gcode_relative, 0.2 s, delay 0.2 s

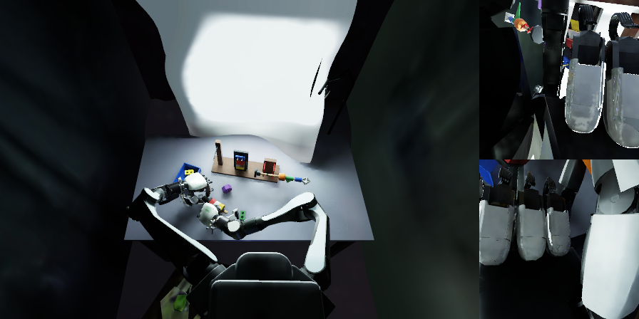R 267 177 27, -17 9 -98, -49 -87 1, 13, tips 43 96 71, 45 55 76, 22 79 11, 36 77 -2, 48 76 -19. L 367 248 27, -39 -51 -77, 76 -65 5, 24, tips 17 -98 81, 21 -47 81, 16 -73 18, 32 -72 8, 49 -71 -4. Camera -127 50 1248, 51 3 -86, 6 -100 0

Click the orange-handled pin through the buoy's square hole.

T1 G91 G1 X-2.6 Y1.9 Z0.0 A0.0 B0.1 C-0.4 S0.0
T2 G91 G1 X2.5 Y-1.3 Z0.9 A0.0 B0.0 C0.0 S10.1
